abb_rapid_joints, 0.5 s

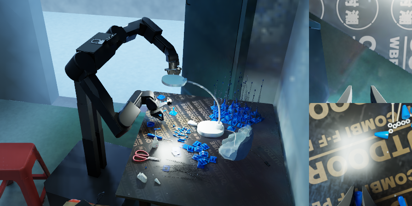R joints -49 17 88 -108 -47 -69 66, 385 2 37, 41 17 -89, 36 -93 -1, 8. L joints 49 -78 -73 100 67 -25 -50, 339 385 72, 17 -21 -96, -76 -65 0, 20. Camera 880 -1461 1204, -29 77 -56, 94 35 0
T_ROB_R: MoveAbsJ [-48.6,17.3,88.3,-108.2,-46.9,-68.8,66.1], vmax, fine, tool0;
T_ROB_R: g_MoveTo 8.2;
T_ROB_L: MoveAbsJ [48.5,-78.1,-73.2,100.3,66.5,-24.6,-50.3], vmax, fine, tool0;
T_ROB_L: g_MoveTo 19.8;

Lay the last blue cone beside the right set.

T_ROB_R: MoveAbsJ [-46.7,18.3,88.2,-107.0,-46.8,-67.7,64.2], vmax, fine, tool0;
T_ROB_R: g_MoveTo 0.0;
T_ROB_L: g_MoveTo 20.5;
